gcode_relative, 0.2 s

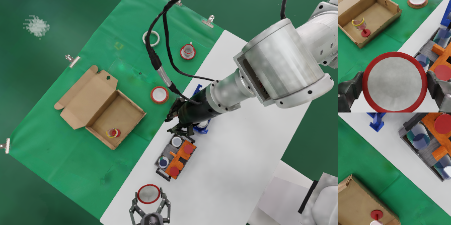R 425 45 314, 28 42 -87, -73 68 9, 29. L 354 290 208, 54 -46 -71, -74 -66 -14, 86. Camera 402 84 886, 8 -13 -99, -83 -55 0

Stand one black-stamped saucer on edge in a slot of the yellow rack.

T1 G91 G1 X2.1 Y5.5 Z7.7 A1.0 B-0.4 C-0.2 S25.7
T2 G91 G1 X3.9 Y-7.0 Z27.2 A-1.8 B-4.0 C-0.1 S71.2
